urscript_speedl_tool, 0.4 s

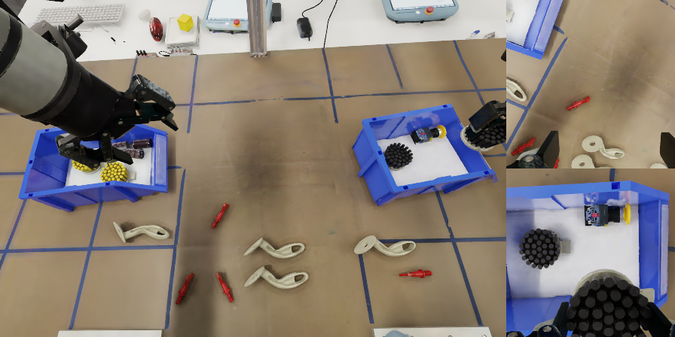R 468 472 284, -1 100 0, 99 1 13, 70. L -182 342 202, 22 96 14, 83 -26 49, 89. Camera 687, -5 91 41, 100 6 0

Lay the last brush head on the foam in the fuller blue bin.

speedl(in_tool([0.001, -0.001, 0.000, 0.00, 0.00, -0.01]), a=5) # right
rq_move(170) # right
speedl(in_tool([0.045, -0.091, 0.027, 0.25, 0.00, -0.01]), a=5) # left
rq_move(1) # left
